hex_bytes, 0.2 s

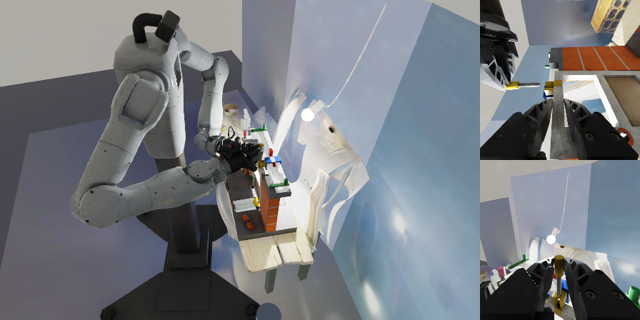R 70 703 805, 78 2 63, 63 3 -78, 16. L 65 808 851, 80 -2 -60, 3 100 1, 18. Camera 1058, 0 69 73, 100 0 0

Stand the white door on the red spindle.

8187FB81B80280E7E7FFF7F87FA800800800800FFF
